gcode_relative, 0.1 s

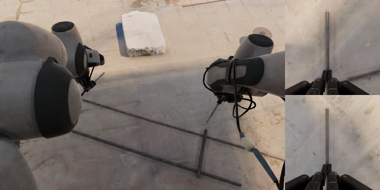R 580 -260 59, 1 2 -100, -54 -84 -2, 7. L 619 326 41, -1 0 -100, -53 -85 0, 7. Camera 105 44 848, 52 3 -85, 6 -100 0

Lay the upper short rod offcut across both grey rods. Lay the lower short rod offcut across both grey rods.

T1 G91 G1 X-2.8 Y7.9 Z0.2 A0.1 B0.0 C0.3 S0.3
T2 G91 G1 X-1.9 Y1.7 Z0.9 A0.0 B0.0 C0.3 S0.5
